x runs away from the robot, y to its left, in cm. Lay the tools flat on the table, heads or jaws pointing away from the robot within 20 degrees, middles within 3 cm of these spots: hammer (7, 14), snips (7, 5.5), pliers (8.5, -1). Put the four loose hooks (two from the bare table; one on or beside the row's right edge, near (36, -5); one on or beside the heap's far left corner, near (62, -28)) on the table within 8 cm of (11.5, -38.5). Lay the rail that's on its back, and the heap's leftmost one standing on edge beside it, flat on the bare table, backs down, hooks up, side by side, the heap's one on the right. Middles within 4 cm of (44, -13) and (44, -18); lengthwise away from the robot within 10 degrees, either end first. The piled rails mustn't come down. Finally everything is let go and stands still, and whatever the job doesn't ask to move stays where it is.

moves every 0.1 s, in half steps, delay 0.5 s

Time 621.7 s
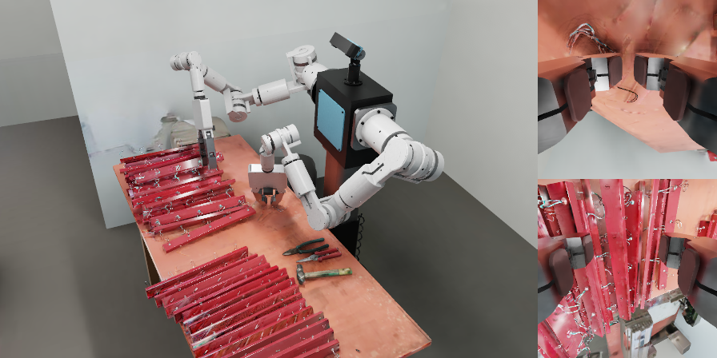C534 R435777685511591459533458415101e460736770 L500816671502591542400499508026e546764580

hold
hold
hold
hold
hold
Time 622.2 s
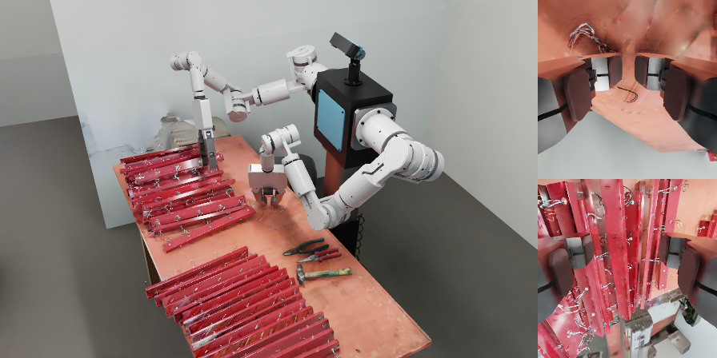C534 R435777685511591459533458415101e460736770 L500816671502591542400499508026e546764580

hold
hold
hold
hold
hold
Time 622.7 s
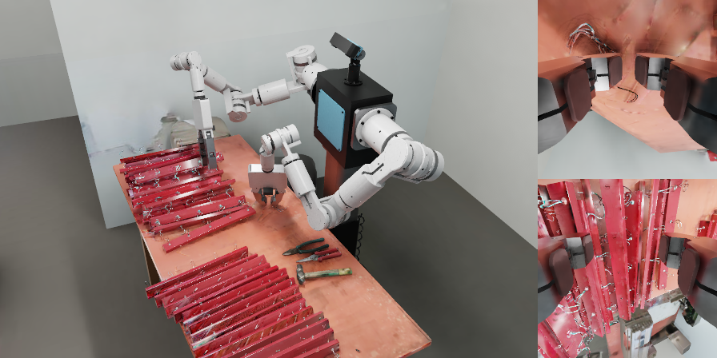C534 R435777685511591459533458415101e460736770 L500816671502591542400499508027e546764580

hold
hold
hold
hold
hold
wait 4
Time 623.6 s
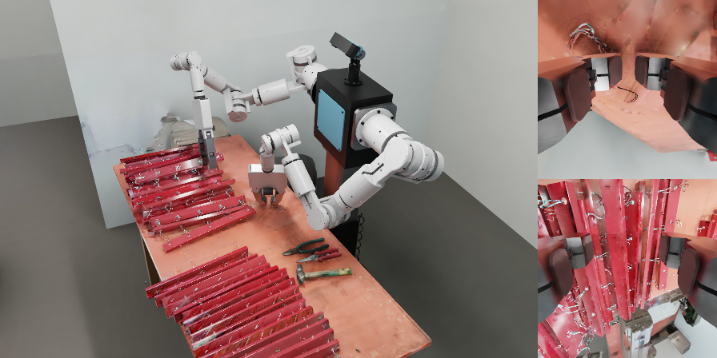C534 R435777685511591459533458415101e460736770 L500816671502591542400499508026e546764580

hold
hold
hold
hold
hold
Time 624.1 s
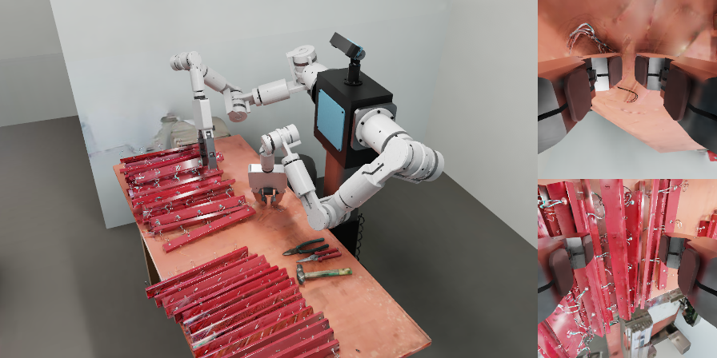C534 R435777685511591459533458415101e460736770 L500816671502591542400499508027e546764580

hold
hold
hold
hold
hold
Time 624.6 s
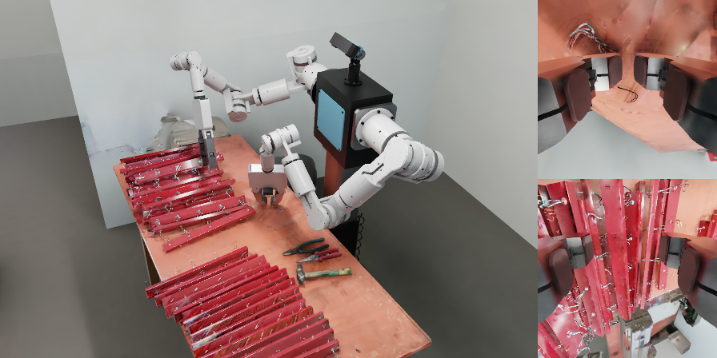C534 R435777685511591459533458415101e460736770 L500816671502591542400499508026e546764580

hold
hold
hold
hold
hold
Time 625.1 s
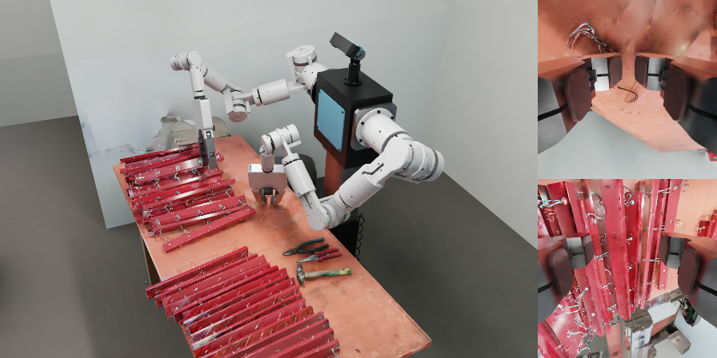C534 R435777685511591459533458415101e460736770 L500816671502591542400499508026e546764580

hold
hold
hold
hold
hold
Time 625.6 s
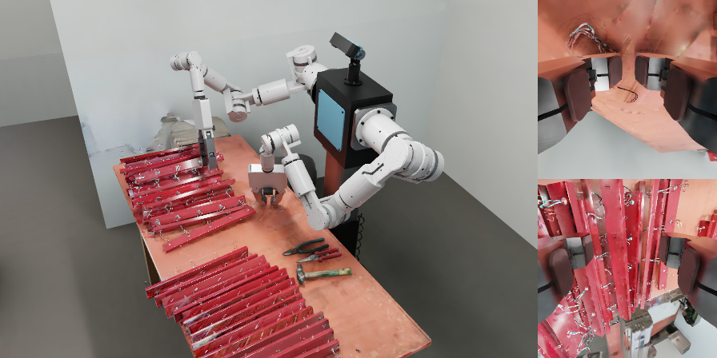C534 R435777685511591459533458415101e460736770 L500816671502591542400499508027e546764580

hold
hold
hold
hold
hold
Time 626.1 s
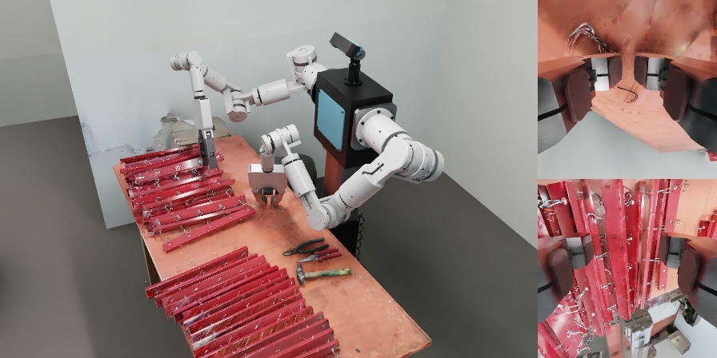C534 R435777685511591459533458415101e460736770 L500816671502591542400499508027e546764580

hold
hold
hold
hold
hold
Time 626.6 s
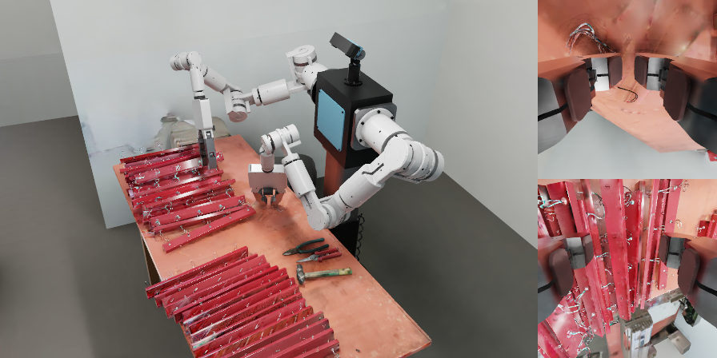C534 R435777685511591459533458415101e460736770 L500816671502591542400499508027e546764580

hold
hold
hold
hold
hold
hold
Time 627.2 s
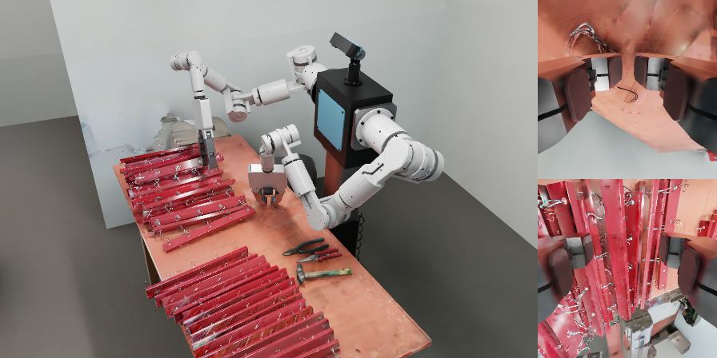C534 R435777685511591459533458415101e460736770 L500816671502591542400499508026e546764580

hold
hold
hold
hold
hold
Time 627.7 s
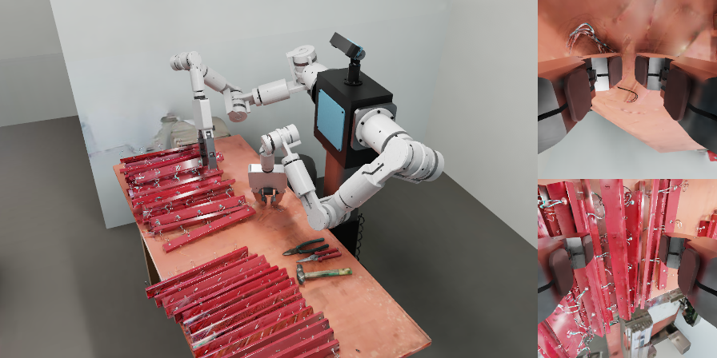C534 R435777685511591459533458415101e460736770 L500816671502591542400499508026e546764580

hold
hold
hold
hold
hold
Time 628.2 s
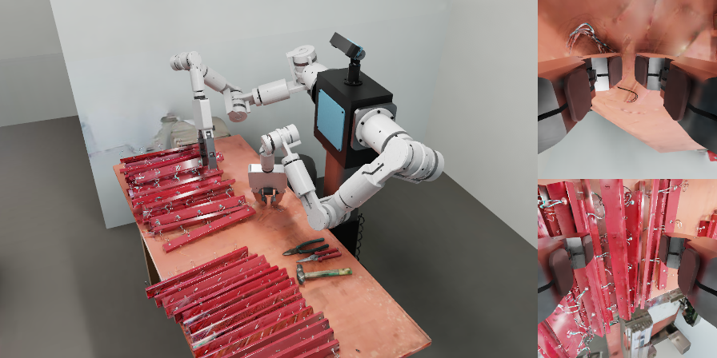C534 R435777685511591459533458415101e460736770 L500816671502591542400499508027e546764580

hold
hold
hold
hold
hold
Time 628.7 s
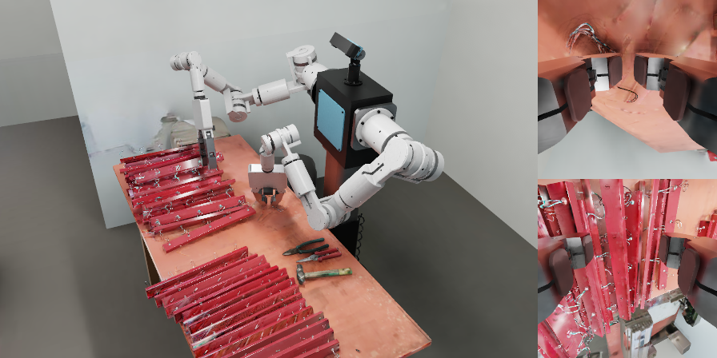C534 R435777685511591459533458415101e460736770 L500816671502591542400499508026e546764580

hold
L504490495498498499500
L509482488494496498500
L511478487494494500500
L510476491495494502500
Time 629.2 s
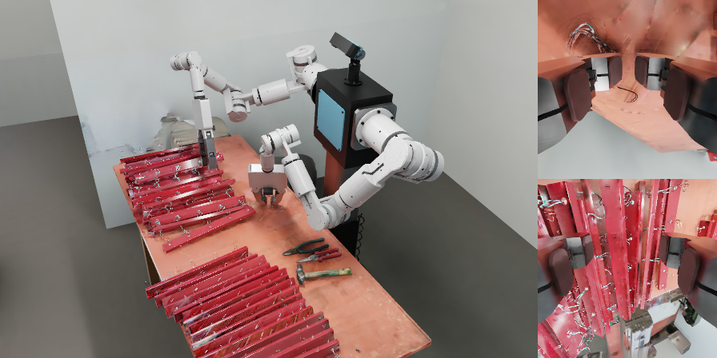C534 R435777685511591459533458415101e460736770 L500816671502591542400499508026e546764580

L512488485496496501500
L516496480494496500500e514512520
L516500478494496500500e520516526
L518498485496496501500
L518500479496494501500
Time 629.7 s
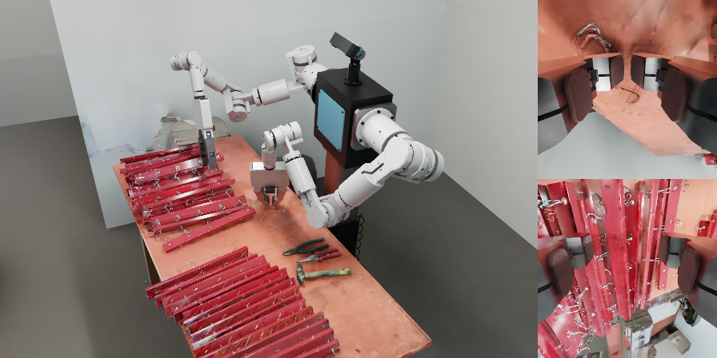C534 R435777685511591459533458415101e460736770 L502814669502592538400500504025e545764581

L518500479496496501500
L511500487e510508512
L510500489496496499500e511508517
L516500485496494499500
L516500478496496501505
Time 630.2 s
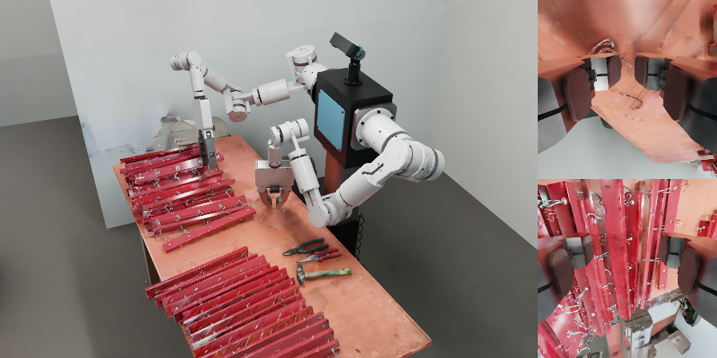C534 R435777685511591459533458415101e460736770 L506813663500594533400500500025e547765585

L516500478496496501500
L516500478494496500500e516512514
L518502479494494500505
L510500491
L504510499
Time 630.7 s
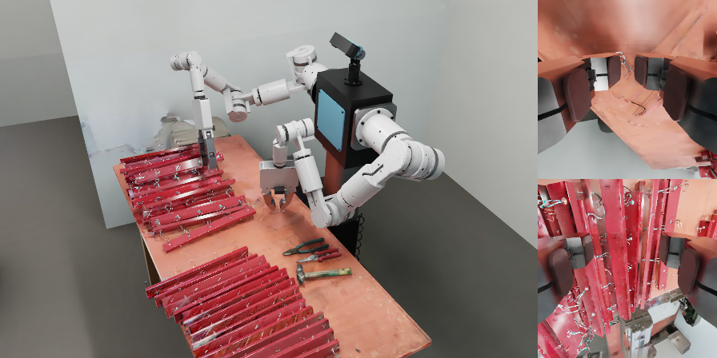C534 R435777685511591459533458415101e460736770 L509813659499595530400500496029e550767586

L501520503498498499506
L501516503
L500510500
L500510500500500500506
L497506509e503500510
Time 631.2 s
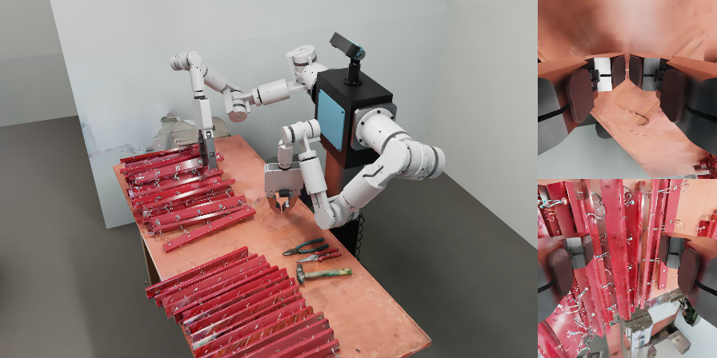C534 R435777685511591459533458415101e460736770 L513814653498597526400500493025e553770588

L493502521e492492510
L490498528502500501506
L489498526
L492500516
L494500517502498501500
